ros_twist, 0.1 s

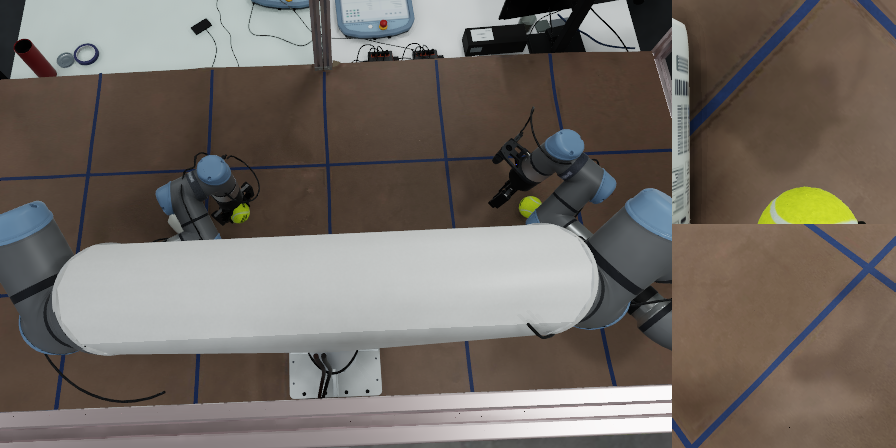R 393 -499 179, 0 24 -97, 70 -69 -17, 87. L 413 268 94, 0 -3 -100, 70 -71 2, 67. Camera -172 -24 1587, 34 0 -94, -5 -100 -2

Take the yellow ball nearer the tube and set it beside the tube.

right_twist: {linear: {x: -0.006, y: -0.229, z: -0.125}, angular: {x: -0.34, y: 0.01, z: 0.00}}
right_gripper: {position: 0.088}
left_twist: {linear: {x: 0.001, y: 0.007, z: -0.075}, angular: {x: 0.00, y: 0.00, z: 0.00}}
left_gripper: {position: 0.028}
